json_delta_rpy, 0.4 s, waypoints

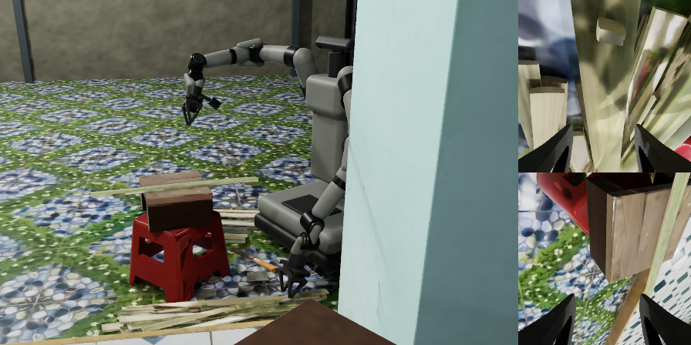R 445 -307 537, 38 38 -84, 17 87 47, 47. L 404 283 79, 35 2 -94, 14 99 7, 46. Camera 1286 1455 1032, -52 -78 -34, -84 55 0

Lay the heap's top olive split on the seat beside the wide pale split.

{"right": {"position": {"x": 0.0, "y": 0.0, "z": -0.1}, "grip": 0.53}, "left": {"position": {"x": 2.0, "y": -0.1, "z": -19.5}, "rotation": {"roll": -0.3, "pitch": -0.2, "yaw": 0.4}, "grip": 0.52}}
